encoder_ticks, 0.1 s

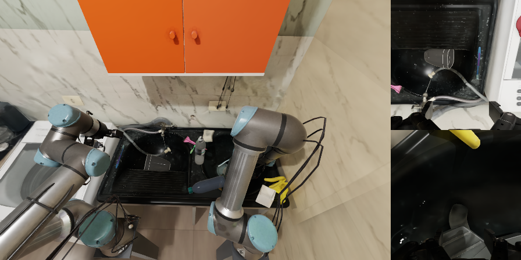R joints 71 -57 125 -154 -112 -58, 448 -427 -38, -19 -34 -92, -66 74 -14, 67. L joints 71 -127 129 -117 -82 -17, 374 364 350, 45 0 -89, 0 100 0, 88. Camera -120 -48 971, 67 0 -75, 2 -100 2
2860,1399,3467,300,771,1388,67,2857,599,3520,712,1117,1860,88

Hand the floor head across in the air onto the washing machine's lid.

2831,1468,3472,214,770,1358,67,2857,599,3520,712,1117,1860,88
